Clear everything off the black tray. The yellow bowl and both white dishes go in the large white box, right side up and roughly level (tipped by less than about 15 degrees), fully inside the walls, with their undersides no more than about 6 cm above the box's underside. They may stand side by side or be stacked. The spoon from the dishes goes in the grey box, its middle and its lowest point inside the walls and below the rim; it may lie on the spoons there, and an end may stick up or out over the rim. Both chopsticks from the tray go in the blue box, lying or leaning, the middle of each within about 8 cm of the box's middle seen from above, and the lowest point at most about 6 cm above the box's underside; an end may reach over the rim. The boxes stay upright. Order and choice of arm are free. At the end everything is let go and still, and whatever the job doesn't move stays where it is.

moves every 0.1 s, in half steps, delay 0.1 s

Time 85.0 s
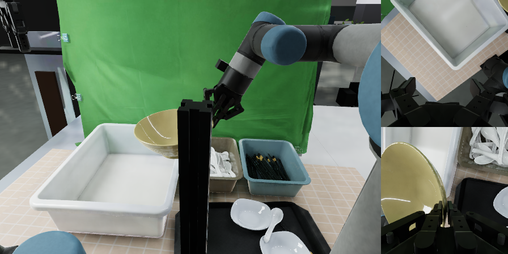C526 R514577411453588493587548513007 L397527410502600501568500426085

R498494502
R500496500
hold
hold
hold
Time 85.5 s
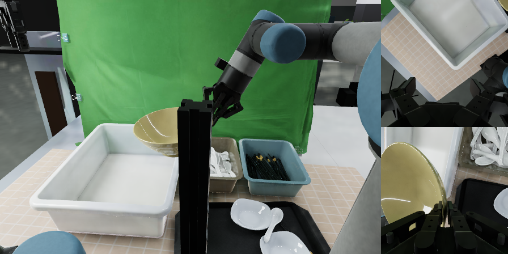C526 R514577411452588493587548513007 L397527410502600501568499426085

R497502508
R485506532
R467514568500498500493
R444528609500496500493
R418546650500494500493
R390572683500492500493
R364602704500490500493
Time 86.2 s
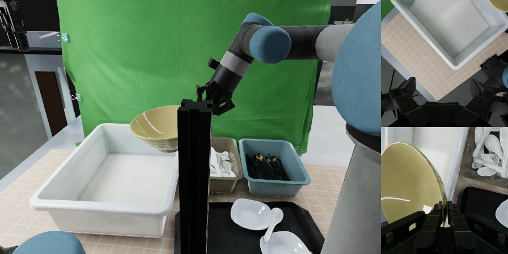C526 R507580425453588492586548515007 L397527410502600501568499426085

R387590661500492500493
R371616663500490500493
R355642661500490500493
R381620626500492500493
R365646626500492500493
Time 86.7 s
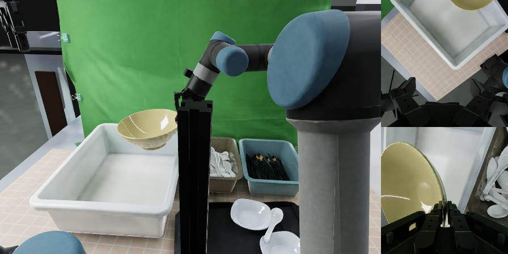C526 R487596451453588490586548519007 L397527410502600500568499426085

R358666616500492500493
R347686612500492500493
R380650582500494500493
R387648567500494500493
R403632551
